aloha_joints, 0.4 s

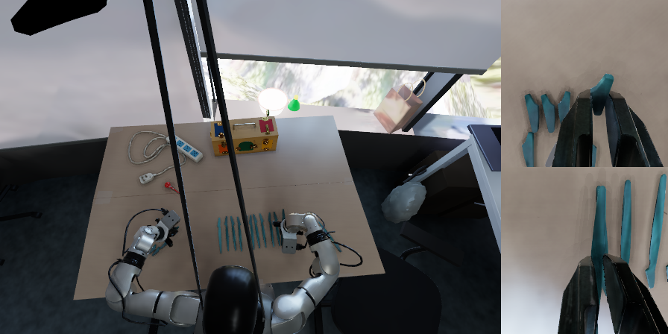R joints -67 -55 51 21 -20 -68 78, 280 -149 55, 2 10 -99, -3 99 10, 9. L joints -12 91 -12 -6 -52 44 -41, 251 279 46, 34 -27 -90, -61 -79 1, 10. Camera 42 -28 1021, 47 3 -88, 9 -100 1
[-0.213, 1.592, -0.211, -0.102, -0.900, 0.767, -0.720, 0.12, -1.176, -0.953, 0.883, 0.358, -0.342, -1.191, 1.363, 0.11]

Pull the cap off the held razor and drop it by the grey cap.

[-0.319, 1.525, -0.340, 0.017, -0.783, 0.843, -0.763, 0.00, -1.070, -0.839, 0.741, 0.409, -0.856, -1.379, 1.132, 0.00]
